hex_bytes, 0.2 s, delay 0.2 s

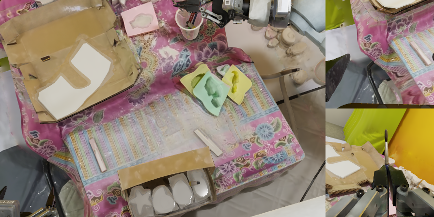R 34 707 524, -98 12 15, 8 -45 89, 4. L -290 819 130, 0 57 82, 100 1 -1, 101. Camera 1004, 0 93 36, 100 0 0

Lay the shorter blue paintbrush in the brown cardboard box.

8098027F8800800800FCA800800800800800800000
